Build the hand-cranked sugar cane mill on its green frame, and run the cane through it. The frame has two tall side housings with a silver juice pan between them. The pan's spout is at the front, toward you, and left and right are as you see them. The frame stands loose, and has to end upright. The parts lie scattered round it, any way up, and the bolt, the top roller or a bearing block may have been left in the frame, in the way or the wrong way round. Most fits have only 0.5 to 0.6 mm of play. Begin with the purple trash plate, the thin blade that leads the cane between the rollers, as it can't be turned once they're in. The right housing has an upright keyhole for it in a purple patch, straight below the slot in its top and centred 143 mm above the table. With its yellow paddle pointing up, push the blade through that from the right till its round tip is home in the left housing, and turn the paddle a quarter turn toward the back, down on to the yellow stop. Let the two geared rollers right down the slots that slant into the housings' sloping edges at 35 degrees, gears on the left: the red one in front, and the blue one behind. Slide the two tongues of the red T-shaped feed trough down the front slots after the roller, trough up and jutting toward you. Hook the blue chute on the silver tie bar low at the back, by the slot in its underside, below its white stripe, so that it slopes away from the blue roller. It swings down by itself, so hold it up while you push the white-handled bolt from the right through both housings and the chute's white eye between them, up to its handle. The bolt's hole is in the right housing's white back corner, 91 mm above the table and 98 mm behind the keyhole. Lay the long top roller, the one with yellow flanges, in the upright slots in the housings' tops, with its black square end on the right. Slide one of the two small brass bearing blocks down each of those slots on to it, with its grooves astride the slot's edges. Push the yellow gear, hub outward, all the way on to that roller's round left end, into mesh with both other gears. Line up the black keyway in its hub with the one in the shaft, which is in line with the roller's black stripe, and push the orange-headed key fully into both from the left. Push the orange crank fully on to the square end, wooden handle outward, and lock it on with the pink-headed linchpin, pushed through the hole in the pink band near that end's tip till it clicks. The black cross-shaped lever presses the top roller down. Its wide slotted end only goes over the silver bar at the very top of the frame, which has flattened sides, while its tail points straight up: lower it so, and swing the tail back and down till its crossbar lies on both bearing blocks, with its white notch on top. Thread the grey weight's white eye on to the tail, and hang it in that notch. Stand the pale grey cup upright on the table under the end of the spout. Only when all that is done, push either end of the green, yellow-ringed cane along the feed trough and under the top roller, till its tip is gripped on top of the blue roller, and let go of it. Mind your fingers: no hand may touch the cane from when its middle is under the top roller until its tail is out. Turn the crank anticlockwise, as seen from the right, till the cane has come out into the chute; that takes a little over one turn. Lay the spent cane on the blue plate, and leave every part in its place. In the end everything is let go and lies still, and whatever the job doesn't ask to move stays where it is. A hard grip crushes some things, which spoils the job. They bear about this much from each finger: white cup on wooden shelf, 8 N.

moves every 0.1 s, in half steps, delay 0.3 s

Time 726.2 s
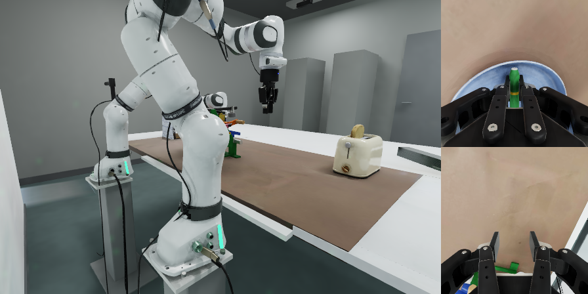C513 R549520485500600500441500419045e460449406 L501581655499595469498469405014e414484600

L501502497500502500514
L499500498500502500507
L499500498500500500507
hold
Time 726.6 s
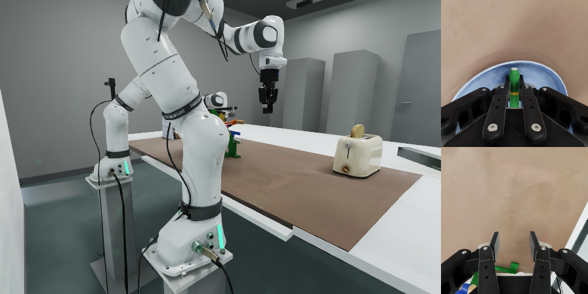C513 R549520485500600500441500419045e460449406 L501581655500595470498470405014e414484600

L496502501
L497502499
L497504499
L497504499
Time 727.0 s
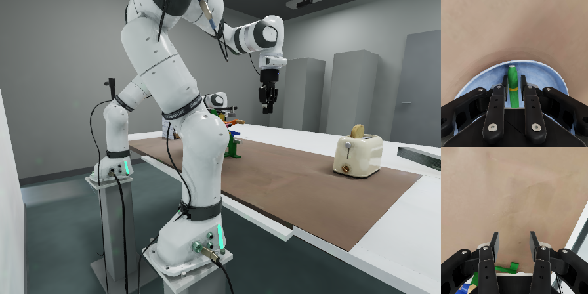C513 R549520485500600500441500419045e460449406 L501581655500595470497470405021e414484600

L497504499
L497504499
L497482507
L497462514
L498428521
L498396528
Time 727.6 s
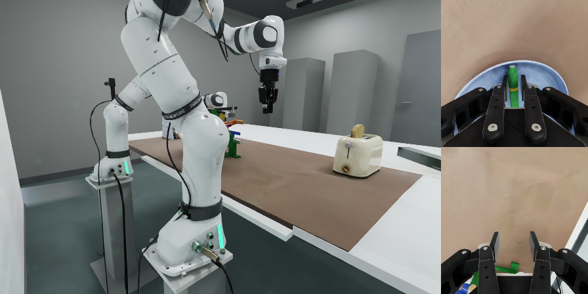C513 R549520485500600500441500419045e460449406 L501581655500595470497470405021e414483600

L496368527
L496356522
L494354516
L494358512499498506500
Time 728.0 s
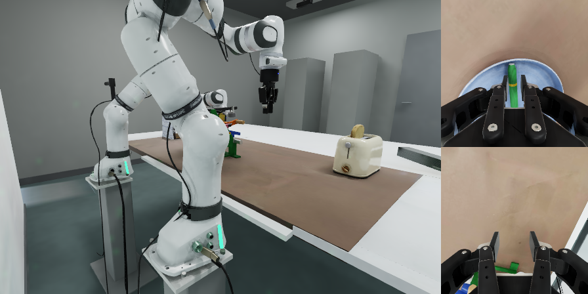C513 R549520485500600500441500419045e460449406 L502574656501595470496470405021e413483600

L492400510500496507500
L492438510502496506500
L491472511503494508500
L490488510501494509500
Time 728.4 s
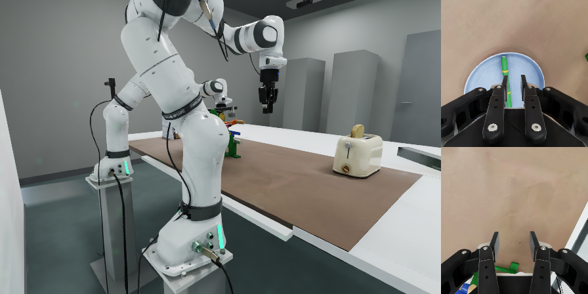C513 R549520485500600500441500419045e460449406 L502555657502595469494469405021e411481600

L490488510501494509500
L490488510501496509500
L492490513502496506500
L497492514
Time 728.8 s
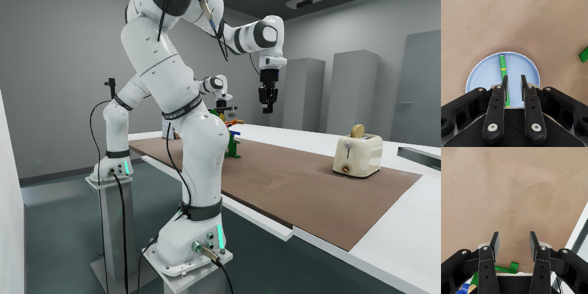C513 R549520485500600500441500419045e460449406 L502551657502595469495469405021e411481601

L501496512
L503500505
hold
hold
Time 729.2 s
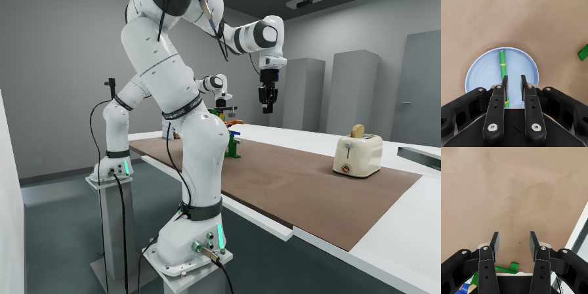C513 R549520485500600500441500419045e460449406 L501549658500595469497469405021e411481601

hold
hold
hold
hold
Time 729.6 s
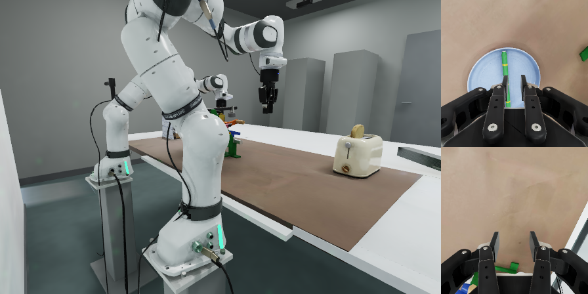C513 R549520485500600500441500419045e460449406 L501550659499595469498469405021e412483602

hold
hold
hold
hold
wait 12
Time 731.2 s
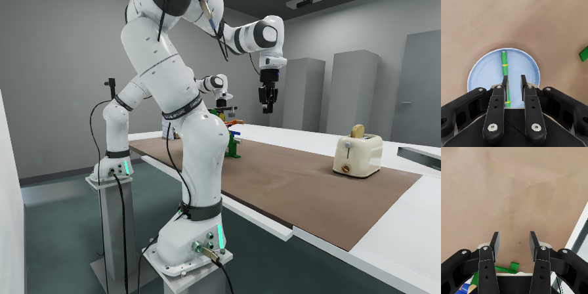C513 R549520485500600500441500419045e460449406 L501549659500595469498469405021e411483602

hold
hold
hold
hold
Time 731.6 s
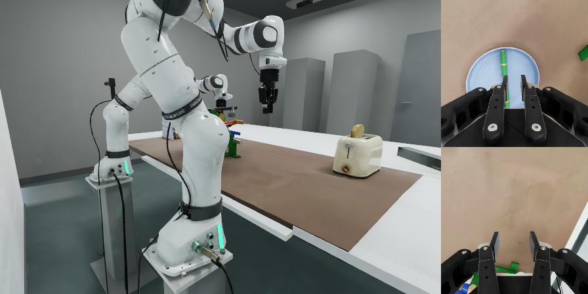C513 R549520485500600500441500419045e460449406 L501549659499595469498469405021e411482602

done
